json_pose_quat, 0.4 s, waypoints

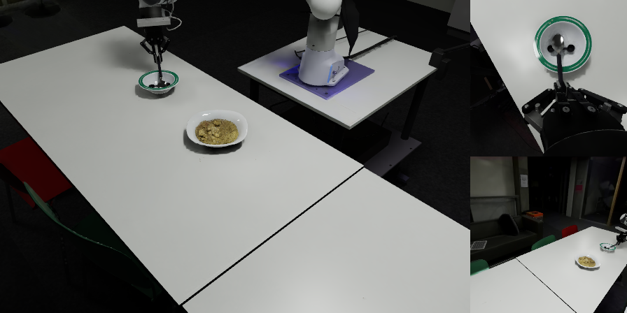R 425 -505 73, 17 34 -92, 86 -52 -3, 10. Camera 1289 896 909, -52 -56 -65, -73 68 0
{"arm": {"position": [0.425, -0.505, 0.073], "rotation": [0.108, -0.856, -0.479, -0.162], "gripper": 0.010}}

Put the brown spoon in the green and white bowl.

{"arm": {"position": [0.431, -0.510, 0.071], "rotation": [0.098, -0.854, -0.482, -0.171], "gripper": 0.000}}
